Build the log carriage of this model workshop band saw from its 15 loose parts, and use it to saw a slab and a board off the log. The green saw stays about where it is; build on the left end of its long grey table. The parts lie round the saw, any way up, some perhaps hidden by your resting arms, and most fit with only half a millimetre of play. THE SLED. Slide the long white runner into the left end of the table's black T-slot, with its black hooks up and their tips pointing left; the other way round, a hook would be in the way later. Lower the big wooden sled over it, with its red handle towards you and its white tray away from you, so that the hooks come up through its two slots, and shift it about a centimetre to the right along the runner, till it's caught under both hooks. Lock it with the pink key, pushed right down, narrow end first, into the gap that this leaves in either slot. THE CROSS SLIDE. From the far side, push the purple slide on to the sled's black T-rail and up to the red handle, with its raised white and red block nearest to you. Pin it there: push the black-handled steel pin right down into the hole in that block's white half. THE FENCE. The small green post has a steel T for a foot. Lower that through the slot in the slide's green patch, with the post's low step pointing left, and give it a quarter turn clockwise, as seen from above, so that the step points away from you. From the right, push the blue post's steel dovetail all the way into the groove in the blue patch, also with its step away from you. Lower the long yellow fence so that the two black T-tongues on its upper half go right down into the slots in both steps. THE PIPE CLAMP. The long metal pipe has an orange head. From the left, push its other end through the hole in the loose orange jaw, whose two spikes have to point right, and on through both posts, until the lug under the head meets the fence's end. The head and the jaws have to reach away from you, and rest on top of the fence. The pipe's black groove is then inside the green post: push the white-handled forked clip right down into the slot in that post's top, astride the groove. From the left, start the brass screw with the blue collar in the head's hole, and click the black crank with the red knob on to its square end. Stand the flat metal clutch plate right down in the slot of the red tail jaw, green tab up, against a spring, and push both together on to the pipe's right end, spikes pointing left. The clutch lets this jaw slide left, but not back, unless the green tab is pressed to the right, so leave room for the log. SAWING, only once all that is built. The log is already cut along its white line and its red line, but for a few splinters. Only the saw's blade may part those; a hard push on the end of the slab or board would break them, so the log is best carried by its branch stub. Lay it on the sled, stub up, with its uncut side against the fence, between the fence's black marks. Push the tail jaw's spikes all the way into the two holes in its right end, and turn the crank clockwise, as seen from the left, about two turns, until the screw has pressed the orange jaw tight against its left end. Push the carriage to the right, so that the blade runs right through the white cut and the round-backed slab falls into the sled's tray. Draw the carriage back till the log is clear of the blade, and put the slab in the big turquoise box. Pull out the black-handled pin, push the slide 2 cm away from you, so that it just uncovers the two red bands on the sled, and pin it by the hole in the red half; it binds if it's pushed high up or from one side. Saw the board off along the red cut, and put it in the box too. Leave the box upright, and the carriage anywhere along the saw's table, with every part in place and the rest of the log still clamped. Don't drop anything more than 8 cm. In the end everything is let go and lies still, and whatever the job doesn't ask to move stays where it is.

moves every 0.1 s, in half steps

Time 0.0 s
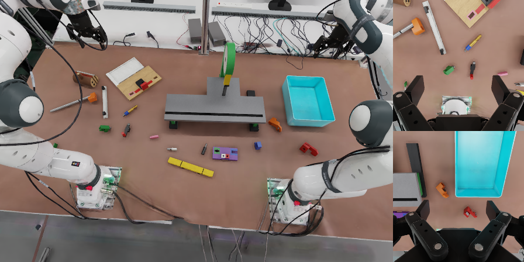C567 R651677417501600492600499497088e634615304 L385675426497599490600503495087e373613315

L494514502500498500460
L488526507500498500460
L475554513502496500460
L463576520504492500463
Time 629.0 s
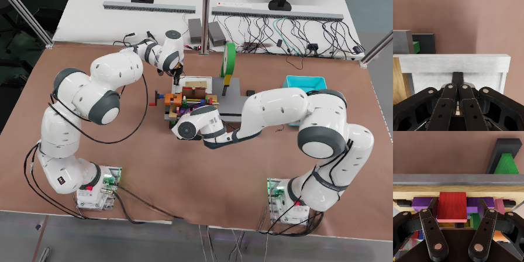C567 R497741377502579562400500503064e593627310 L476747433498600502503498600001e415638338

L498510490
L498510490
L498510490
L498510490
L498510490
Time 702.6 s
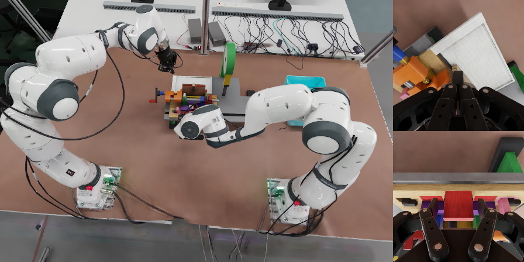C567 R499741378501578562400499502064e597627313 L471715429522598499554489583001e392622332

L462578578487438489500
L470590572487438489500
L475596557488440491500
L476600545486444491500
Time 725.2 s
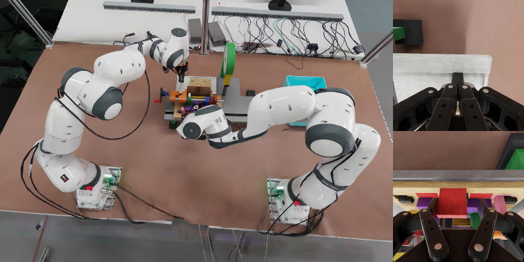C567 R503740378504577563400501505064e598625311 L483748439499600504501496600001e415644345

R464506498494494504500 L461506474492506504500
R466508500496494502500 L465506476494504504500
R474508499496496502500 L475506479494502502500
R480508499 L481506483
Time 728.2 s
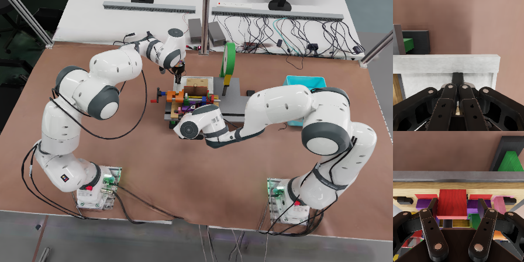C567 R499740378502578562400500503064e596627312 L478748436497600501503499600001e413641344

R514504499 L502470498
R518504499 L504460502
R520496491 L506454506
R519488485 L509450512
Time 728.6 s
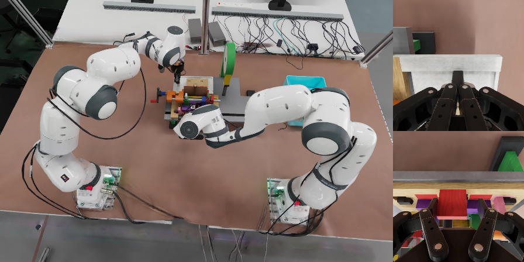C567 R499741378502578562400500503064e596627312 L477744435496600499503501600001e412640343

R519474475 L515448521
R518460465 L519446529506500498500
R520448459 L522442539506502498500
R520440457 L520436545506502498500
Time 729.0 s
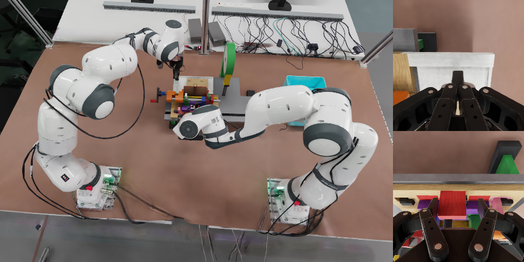C567 R499739375501580560400500503064e597626311 L476737436497600499503501600001e410638342

R522438461 L510436540506506498500
R524440465 L502436534506510498500
R535444470 L481438519504518498500
R547450478506502496500 L462438506504522498500
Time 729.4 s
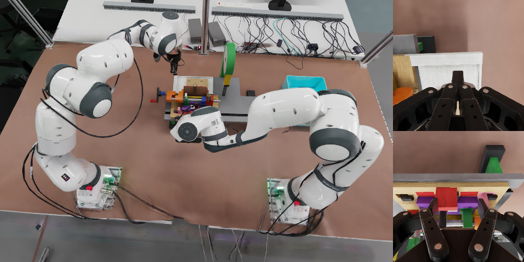C567 R495733369498580560400497500064e598623307 L473729438497600499509501600001e408636342

R555448485504508498500 L433438483504530498500
R560444491502514500500 L408438463504534498500
R567438509498522506524 L385442438504540498500
R571434526495528510524 L372444426504544496500
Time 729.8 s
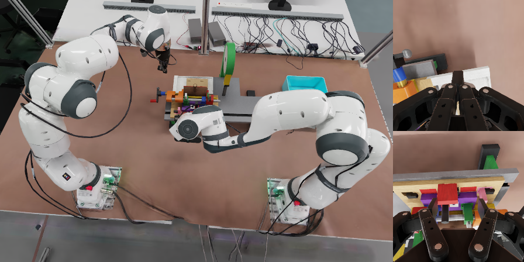C567 R496727368498582557400493506071e601621304 L458721433496600498527503596001e399627335

R583430556491538516523 L366450417506548494500
R588428580487544521510 L364454415506548494500
R591430608481554527500 L364458415506548494500
R592432626477562529500 L366458417508548494500
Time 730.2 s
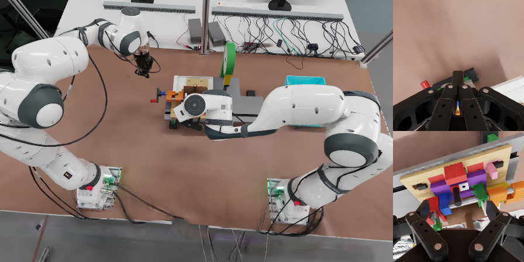C567 R503718379499587549406483529088e606619303 L436715419497600496550505586001e384616320

R591438636475568529500 L370458424508546492500
R585446638473570529500 L374458428510546492500
R575460630471570523500 L385458438510542492500
R564474623469568520500 L393458445510540494500
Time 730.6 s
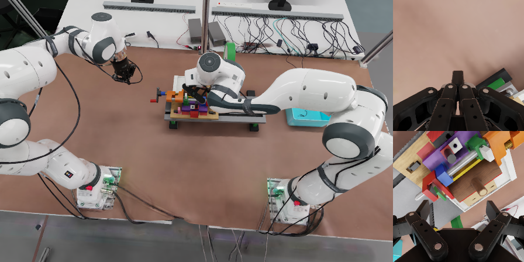C567 R514709400498593536425474561088e609620308 L414711406498600496570504572001e370611303

R546494612471562513500 L408460455510534494500
R531508605473560511500 L416460462510532494500
R519522591474556509500 L428462470510528494500
R510530582476554507500 L437462477510524496500
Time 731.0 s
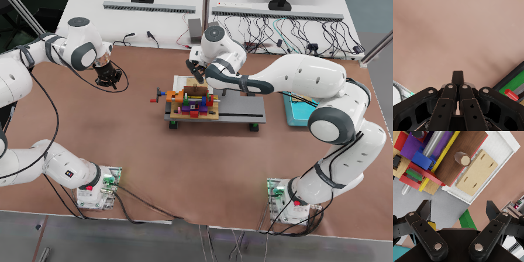C567 R517710416498597525446478581088e606627320 L400709397500600496581502559001e360612290

R500542576476554505500 L449464487508518496500
R494550572474556505500 L460464492508514498500
R481564569474560503500 L472466503508508498500
R473576567472564503500 L481468511508504498500
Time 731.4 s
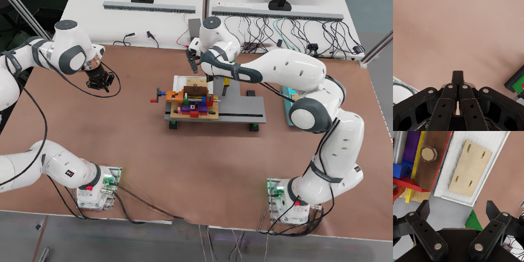C567 R515718427499599513470487594088e600640333 L393707392500600496585502553001e356613284

R471576556474562501500 L491472518508500498500
R470574546478556499500 L495474522508500498500
R478558531484546499500 L499474526508498498500
R483542519488536499500 L499474526508498498500
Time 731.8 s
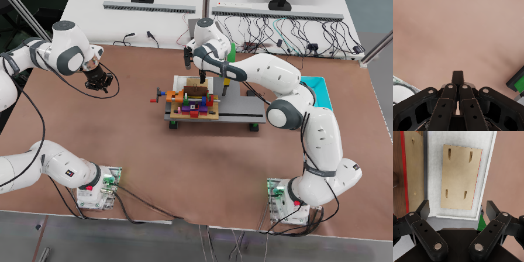C567 R510732434499600502493497600088e591659342 L392707391500600496585502552001e355614282

R488528509492524496500 L499472528508498498500
R494518502496516496500 L499472528508498498500
R498508500498512496500 L501472528508498498500
R504504496498510496500 L501472528508498498500
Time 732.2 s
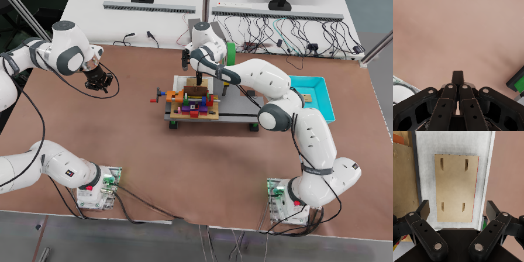C567 R507739435498600500499500600088e587669344 L392707391500600496585502552001e355614282

R510494496498510494500 L501472528508498498500
R514486497500508494500 L501472528508498498500
R516482497500508494500e500492496 L501472528508498498500
R516482495500508494500 L501472528508498498500
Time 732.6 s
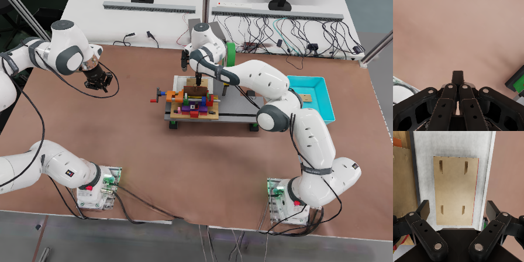C567 R506740435498600500499500600088e586670344 L392706392501600497585501552001e355614282

R518482495498508494500 L501478524508500500500
R518482495498508494500 L503486516
R518482495498508494500 L504496508
R516484493500508494500 L504500504
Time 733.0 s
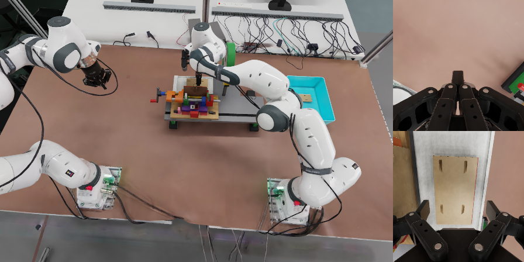C567 R507739435498600500499500600088e586671344 L392704394501600500585499552001e354614282

R516484493500508494500 L506502504
R514486493500506496500 L506502504
R514486493500506496500 L506502504
R514486495500504496500e502486496 L506502504
R514486495500504496500e502486496 L506502504
R514486495500504496500 L506502502
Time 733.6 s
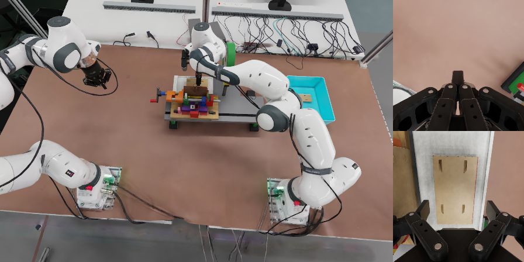C567 R507739435498600500501500600088e586671344 L392704394501600500585499552001e354614282

R514486493500504496500 L504502502
R514486493500504496500 L504504502
R514486493500504496500 L502504502
R512486493500504496500 L502504502
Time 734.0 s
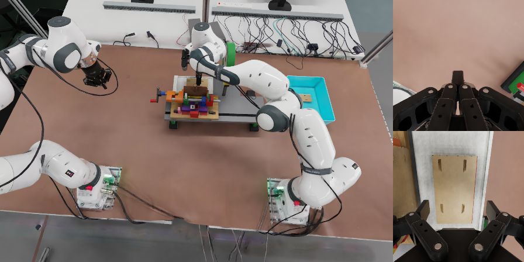C567 R507739436499600500501500600088e586671344 L392704395501600501585499552001e354614282

R512486493 L502504502
R512488491 L502504502
R512492491 L502504502
R511494489
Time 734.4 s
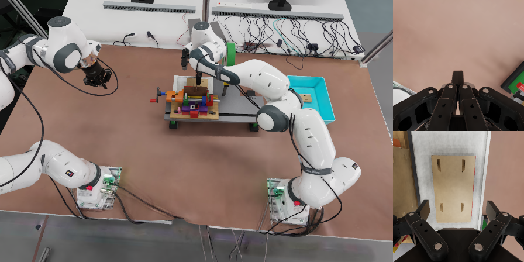C567 R507738436499600501502499600088e586670344 L392704395501600501585499552001e354614282

R511494489
R511494489e502490498
R512494491
R512492491e502490498
R512492491
R512492491
R512494491
R512494491
R512494491
R512494493
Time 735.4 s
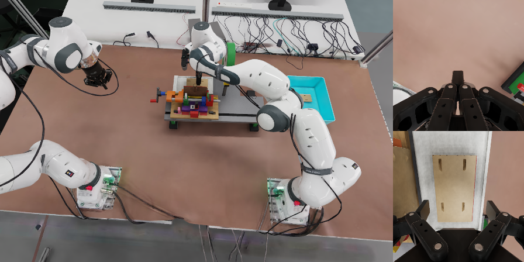C567 R507738435499600501502499600088e586670344 L392704395501600500585499552001e354614282

R512496493e502494500
R512496495
R512496495e502496500
R510496496
R510496496
R510496496
R510496496
R510496496
R510496496
R510496496
R510496496
R510496498
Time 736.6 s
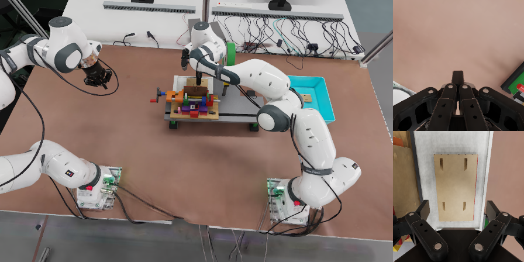C567 R507738435500600500502500600088e586669344 L392704395501600500585499552001e354614283

R508498498
R506498500
R504500500
hold
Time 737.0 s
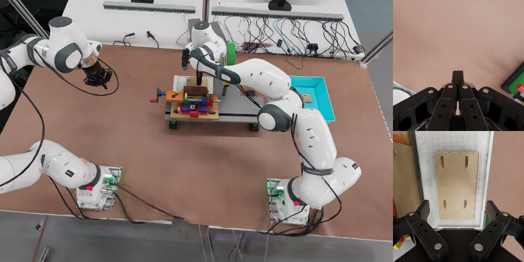C567 R508737434500600500503500600088e586668344 L392704395501600500585499552001e354614283

hold
hold
hold
hold
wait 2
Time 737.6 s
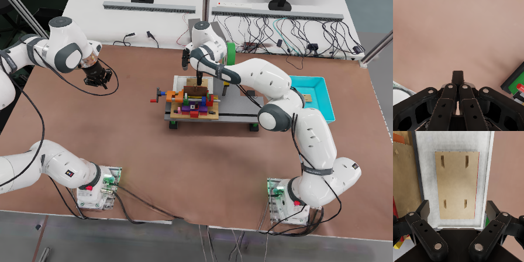C567 R508737434500600500503500600088e587668344 L392704395501600500585499552001e354614283

hold
hold
hold
R496504502
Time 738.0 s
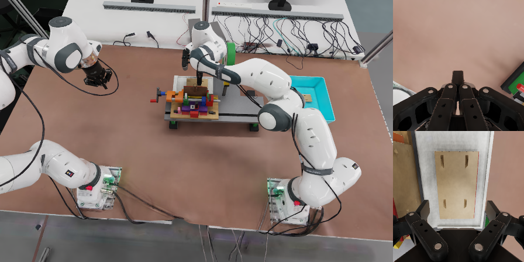C567 R508738434500600500502500600088e587668344 L392704395501600500585499552001e354614283

R494508502
R490512502
R486514503
R486518503
R486522503
R488528505
R488534507
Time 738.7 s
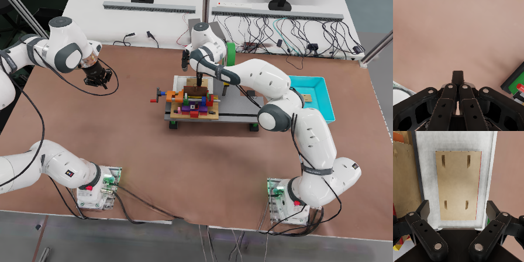C567 R508739434501600499502501600088e586669344 L392704395501600501585499552001e354614283

R488540507e490530502
R486542509
R487536511e490528502
R487534511
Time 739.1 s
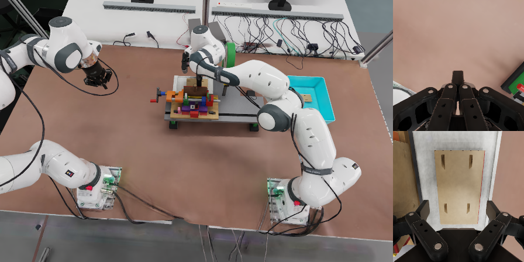C567 R508742433502600499502501600088e586669344 L392704395501600500585499552001e354614283

R487536511
R488540509
R488544507
R490546504
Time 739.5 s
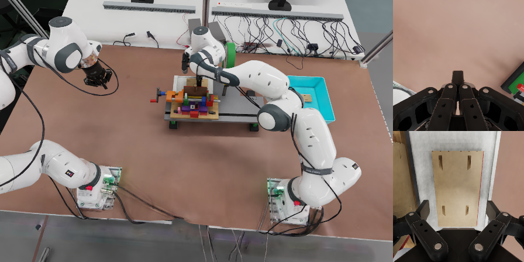C567 R508744434501600500502500600088e587669344 L392704395501600500585499552001e354614283

R490544504
R490536504
R488528505
R488522507e490524502
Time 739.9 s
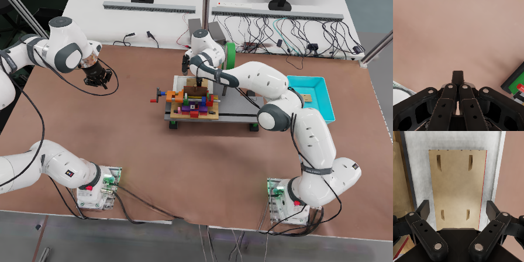C567 R508747434501600499502501600088e587670345 L392704395501600500585499552001e354614283

R488518507
R488518507
R488518507
R488518507
R488516507
R488510507
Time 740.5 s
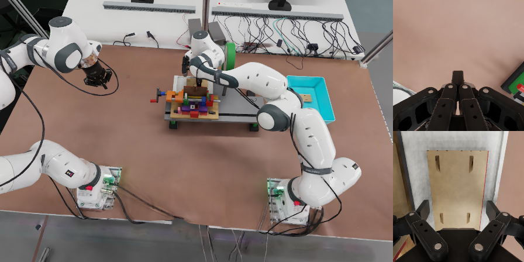C567 R508750434501600499502501600088e587671345 L392704395501600500585499552001e354614283

R490502506
R492496504
R496494506
R496494504
R496494504
R496494506
R496494506
R496494506
R496494506
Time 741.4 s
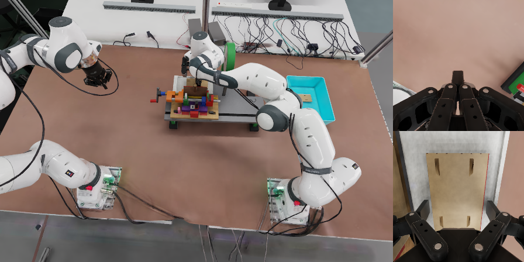C567 R507750434501600499502501600088e586672345 L392704395501600500585499552001e354614283

R496494506
R498496504
R500496504
hold
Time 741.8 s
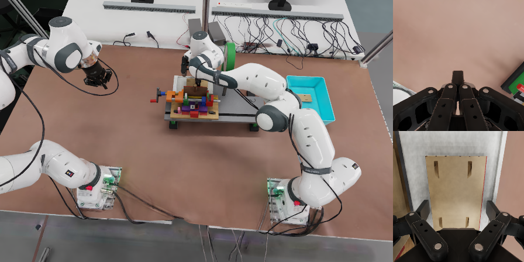C567 R506750434500600500502500600087e586672345 L392704395501600500585499552001e354614283

hold
hold
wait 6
R504500500498500500460
R504500500498500500460
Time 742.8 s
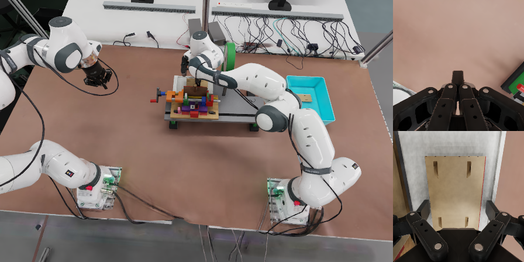C567 R507749435500600501503499600080e586672345 L392704395501600500585499552001e354614283

R502500500498500500460
R498500494498500500460
R496500492498498500460
R496500492498498500460
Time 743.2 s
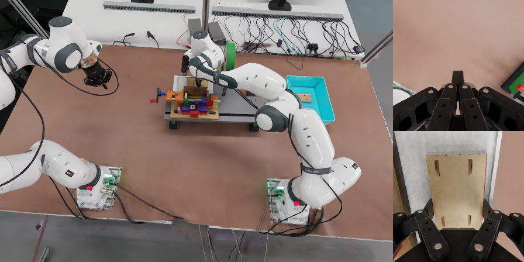C567 R507749435501600501503499600073e586673345 L392704395501600500585499552001e354614283

R496500492
R496500492
R496500492
R496500492
R496500492
R498500492
R498500494
R500500496
R500500496
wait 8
R500484496
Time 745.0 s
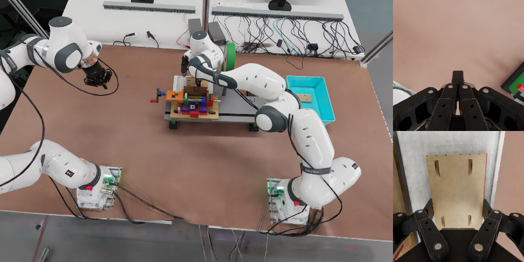C567 R507749435501600500502500600073e585673345 L392704395501600500585499552001e354614283

R500468496
R500440498
R498414502
R504404502
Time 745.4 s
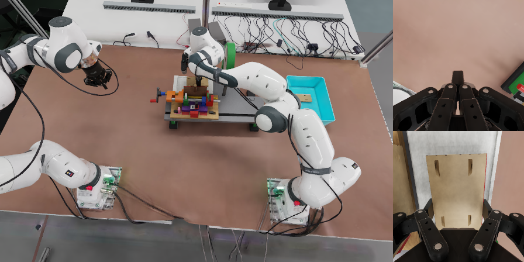C567 R507743434501600499502501600073e585672344 L392704395501600500585499552001e354614283

R506402504
R518418503
R530432504
R534440494
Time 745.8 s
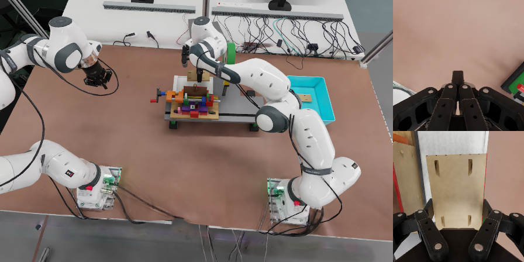C567 R509731435500600501502499600073e585670343 L392704395501600500585499552001e354614283

R539442484
R534424464
R527406449
R518380429
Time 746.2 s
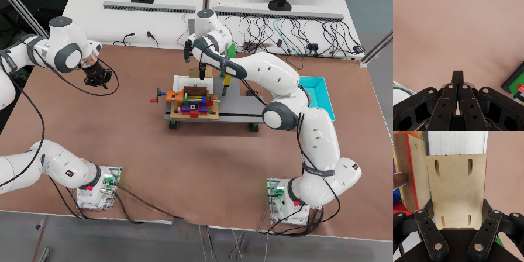C567 R511721433500600500501500600073e589660342 L392704395501600500585499552001e354614283

R514360413
R513354403
R513354401500506496490
R515368409502508496490
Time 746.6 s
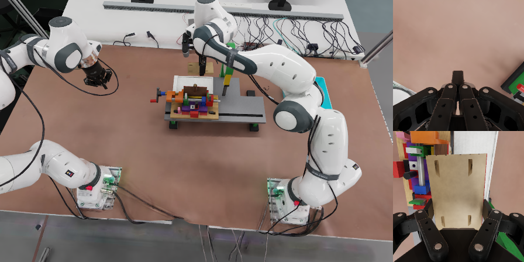C567 R511699420499600499499501600073e592647335 L392704395501600500585499552001e354614283

R516382419502508496490
R522400429502508496490
R529412436502508496490
R539426446502508498490
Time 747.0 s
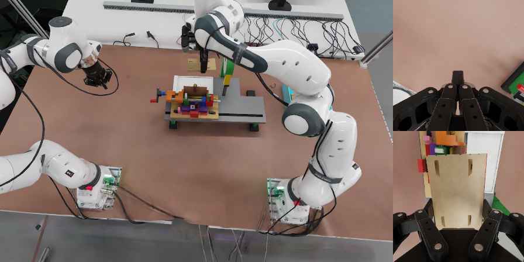C567 R512683410500600500499500600073e595639329 L392704395501600500585499552001e354614283

R550434451502508498490
R566446457502508498490
R578452460502508498490
R596464467502508498490
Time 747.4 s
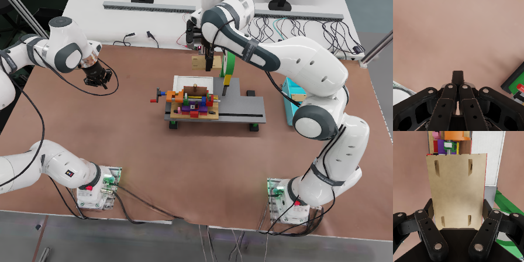C567 R518674405500600499501501600073e600631323 L392704395501600500585499552001e354614283

R609474471502506498490
R627490478502504498490
R637502485504504498490
R656518494506504498490
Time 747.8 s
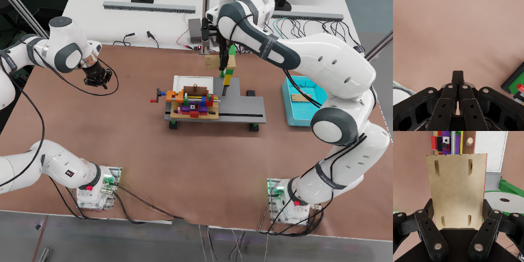C567 R533670402501600498501502600073e610623316 L392704395501600500585499552001e354614282

R672532499506506500490
R684540503506506500490
R692546502506506500490
R694546502508506500490
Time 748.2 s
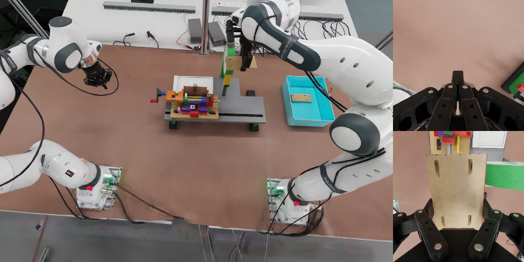C567 R558674405501600497501503600073e619617306 L392704395501600500585499552001e354614282

R690546501508506500490
R686544499508506502490
R684544499508506502490
R682544499508504502490
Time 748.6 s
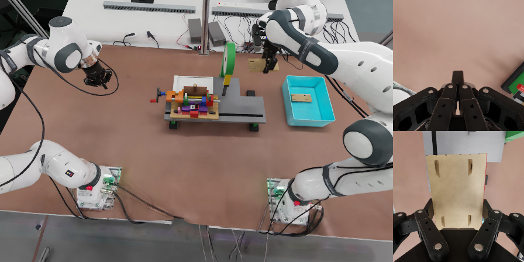C567 R585680407502600498501502600073e625614297 L392704395501600500585499552001e354614282

R680544499506504502490
R678542501506504502490
R676542503506506502490
R677538507508506502490
